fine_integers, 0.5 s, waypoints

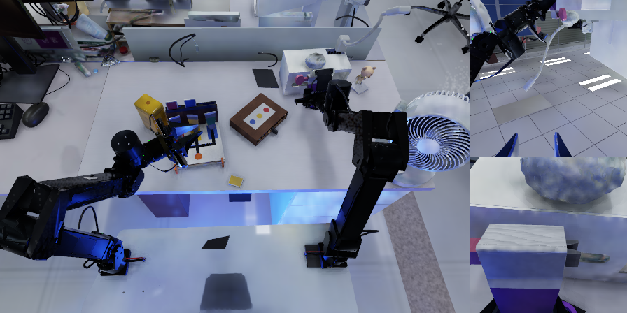R 541 -316 93, 89 12 -45, 13 -99 -1, 32. L 309 70 203, 49 -87 0, 87 49 2, 24. Camera -121 -16 832, 48 -2 -88, -3 -100 1
54106,-31615,9312,-26064,-1579,-16126,3207,30851,6995,20269,8391,13977,-8076,2418

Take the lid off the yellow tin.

55208,-33422,7979,-26583,-1367,-15510,2555,30853,6995,20273,8395,13966,-8075,2442
